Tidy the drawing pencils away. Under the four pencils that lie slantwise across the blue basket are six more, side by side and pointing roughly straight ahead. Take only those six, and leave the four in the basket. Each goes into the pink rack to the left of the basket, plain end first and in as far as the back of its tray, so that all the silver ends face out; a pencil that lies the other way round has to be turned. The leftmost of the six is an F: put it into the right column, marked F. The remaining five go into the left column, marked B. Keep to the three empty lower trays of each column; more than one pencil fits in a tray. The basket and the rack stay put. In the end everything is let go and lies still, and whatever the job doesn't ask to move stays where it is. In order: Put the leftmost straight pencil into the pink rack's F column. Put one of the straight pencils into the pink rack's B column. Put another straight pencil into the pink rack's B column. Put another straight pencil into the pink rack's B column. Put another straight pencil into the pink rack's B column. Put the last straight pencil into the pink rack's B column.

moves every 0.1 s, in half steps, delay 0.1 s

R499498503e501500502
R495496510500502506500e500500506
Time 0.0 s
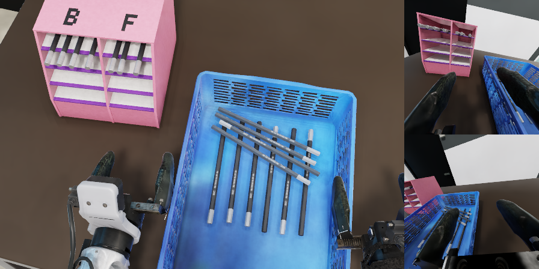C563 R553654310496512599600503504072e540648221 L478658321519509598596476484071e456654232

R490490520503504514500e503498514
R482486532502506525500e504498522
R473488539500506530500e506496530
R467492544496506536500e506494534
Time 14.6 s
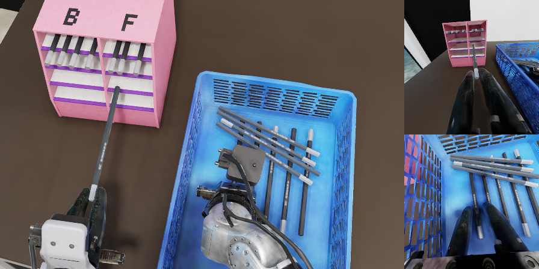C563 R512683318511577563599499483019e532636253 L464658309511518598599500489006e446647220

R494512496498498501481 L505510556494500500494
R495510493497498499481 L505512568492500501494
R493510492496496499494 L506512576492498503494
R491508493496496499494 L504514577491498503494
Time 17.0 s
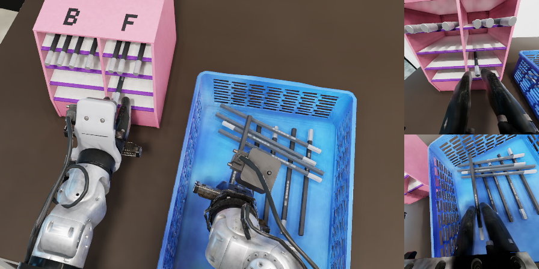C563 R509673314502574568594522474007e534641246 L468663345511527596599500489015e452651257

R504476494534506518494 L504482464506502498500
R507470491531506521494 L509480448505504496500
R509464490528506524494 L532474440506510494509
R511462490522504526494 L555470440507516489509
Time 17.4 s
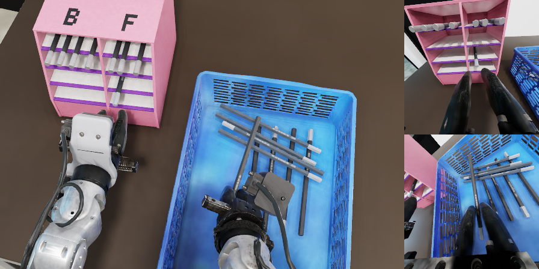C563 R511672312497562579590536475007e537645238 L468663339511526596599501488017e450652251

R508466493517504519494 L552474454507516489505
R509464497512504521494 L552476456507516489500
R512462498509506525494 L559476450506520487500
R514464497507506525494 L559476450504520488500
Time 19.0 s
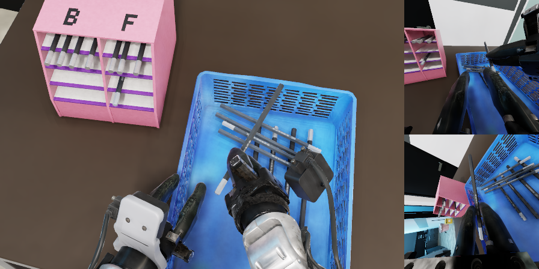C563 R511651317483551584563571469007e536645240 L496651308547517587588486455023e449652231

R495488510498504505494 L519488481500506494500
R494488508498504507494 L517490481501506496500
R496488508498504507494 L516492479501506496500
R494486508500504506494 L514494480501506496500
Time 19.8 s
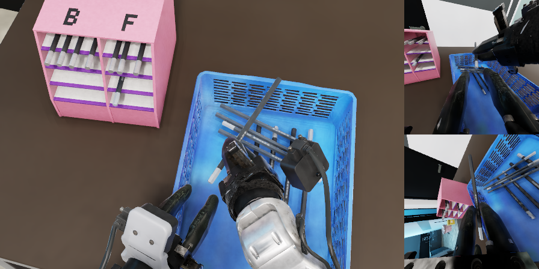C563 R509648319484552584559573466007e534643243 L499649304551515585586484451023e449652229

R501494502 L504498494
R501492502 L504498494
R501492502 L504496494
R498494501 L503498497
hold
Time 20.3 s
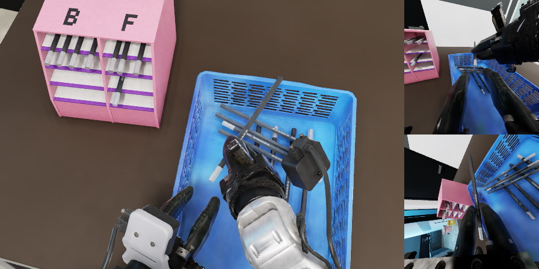C563 R510648319484552584559573466007e534643243 L500648303552515584585483451023e449652229

hold
hold
hold
L503500514501506497500
L507500527505512496500
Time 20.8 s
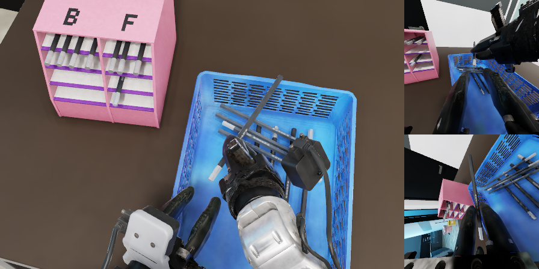C563 R510647319484552584558574466007e534643243 L500648303552514584585483450023e449652230

L515500535502510495500
L516502535
L514502527
L509504520
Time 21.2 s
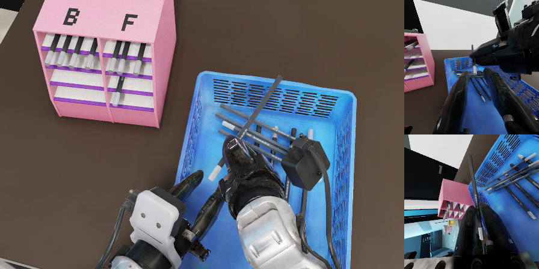C563 R510647319484552584558574466007e534643243 L503648308557511582582483446023e450653235

L507504513
L503502509
L502500506499500498476
L501498504499500498477
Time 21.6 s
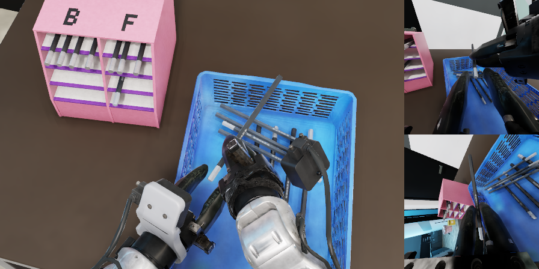C563 R509647319484552584558574466007e534643243 L504649310556512582582483446010e452654237

L501496504499500498490
L503496503499500498494
R500500500500500500514 L503496501499500498494
R500500500500500500513 L501496502499500498494
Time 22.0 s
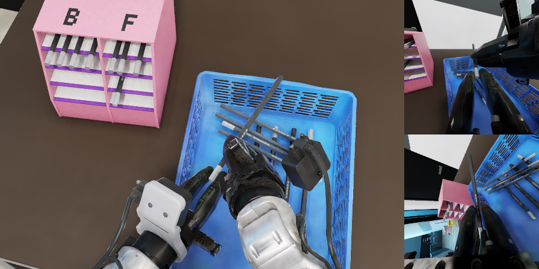C563 R510647319484552584558574465008e534643243 L504649310556512582582482446007e452654237

R502496495500500500509 L494498500
R507492489 L488500496503498501494
R515484478497500497500 L468502488503492503494
R524482470494500496500 L451504481503488503494
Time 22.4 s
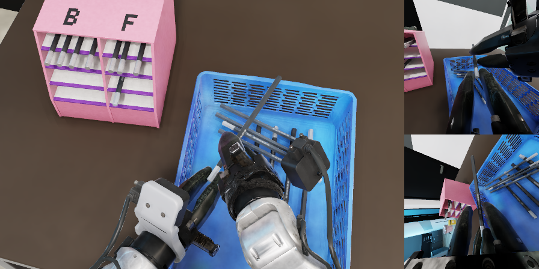C563 R509646318484551584559574467019e534643243 L503649310556513582583481447007e451653236

R524488477492494488500 L434504476505484507494
R518500485487490481500 L427502475505482507494
R513514495482486474500 L424500472505482509494
R509526501481486471500 L424498472505482509494
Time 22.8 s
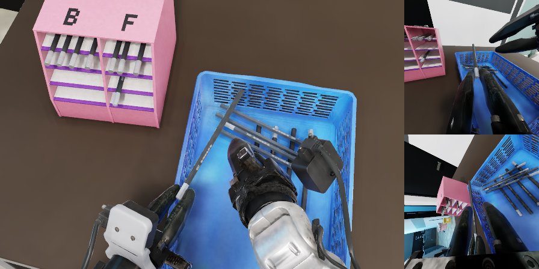C563 R512643315484556581566567467019e538642244 L492652305548515587588483455007e446650227

R508542504480488467500 L424496472504484511494
R504550505479488465500 L425494473504482511494
R506556506480488462500 L422492477504482511494
R511562507482490462500 L421492479501482510494
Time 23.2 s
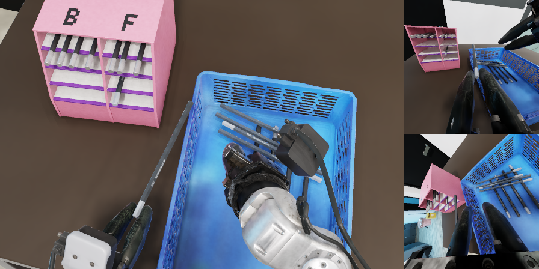C563 R511648316488567574581550469019e539638249 L479652300537517591593489464007e442644217

R515568505484490461500 L418492491501482510494
R518570504486488460500 L416492498503480509494e476468481
R524568502489488464500 L422494508503482508494e476478493
R529560503493490468500 L431500514503482508494
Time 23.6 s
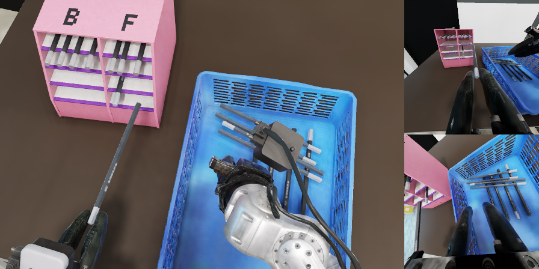C563 R511659316496574567592528473019e539636251 L465651298526518595596494474007e439638211

R527550503495492474500 L440502517500484506494
R520530503496496482500 L461502510500490506494
R522524503497498486500 L467502509499492504494
R524522502497498486500 L469504509499492504494
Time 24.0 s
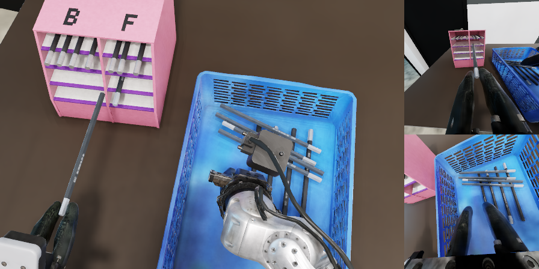C563 R513667316502577564597515479019e540636252 L457651301519517597598496482007e437638212

R524522502497498486500 L470504511499492504494
R524520502498498488500 L473504507498492505494
R522516503499500490500 L475504507498492505494
R522516503499500490500 L475504507498494505494
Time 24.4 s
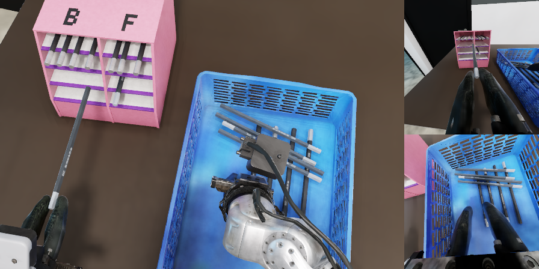C563 R515671316504577563598509482019e540635252 L453651303514517597599496486007e436638213

R520516503499500490500 L475504507500494506494e484492508
R520514503500500489500 L475504507500494506494e483492506
R520508503501502491500 L482502502499494504494
R518504502 L489504500
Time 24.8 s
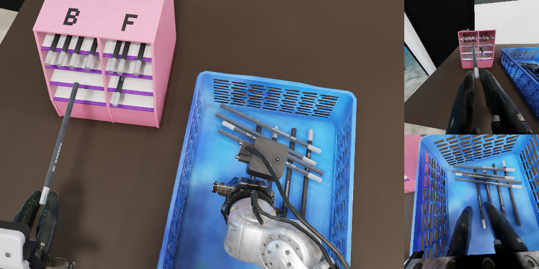C563 R516673316506577563599504485019e540635252 L451651304511517598599498489007e435638215

R516502503 L493502498
R516500503 L495502498
R516500503 L495500498
R516500503 L495502498
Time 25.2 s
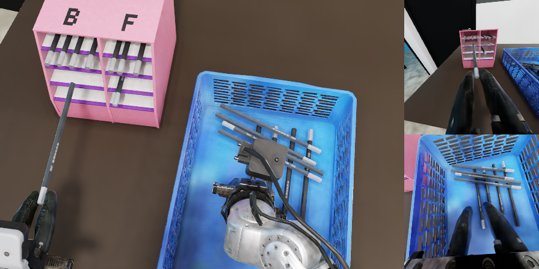C563 R516673316507577563599503485019e540635252 L450651304511517598599498490007e435638215

R511500502 L495500498
R508500504 L496500499
R507502502
R503500501
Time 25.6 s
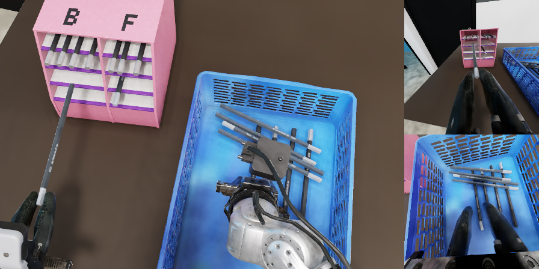C563 R518673316508577563599503484019e541635252 L450651304510518598599499490007e435638215

R500498500
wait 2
R497520499501498502500 L499502509498504501494
R497540499503498503500 L498504518498506501494
R500550500 L500506530496506499494
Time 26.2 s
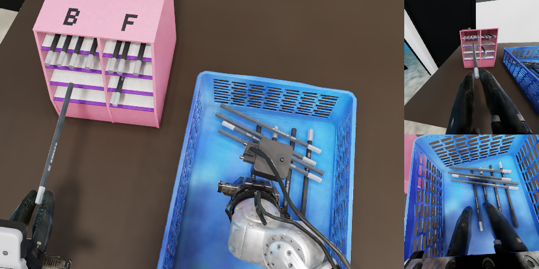C563 R518675316508577563598504483019e540636251 L450651305511518598599500489007e434638216

R498546501 L501506534
R496534499 L503506537
R497530499 L503506539
R499522498 L502508542494498500494
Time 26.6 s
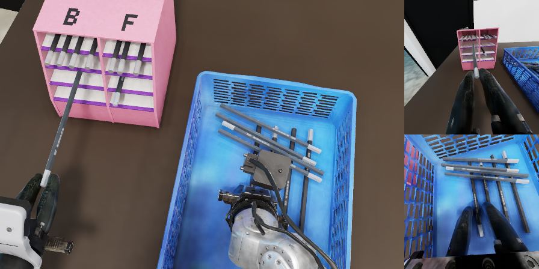C563 R518682316508576564598504483019e539637250 L450651311514519597599500486007e432640222

R497516499 L505510543494498500494
R497510497499498498481 L507512555492498501494
R496510495497498499481 L509514567494498500494
R494510494497496499494 L510514575492500501494
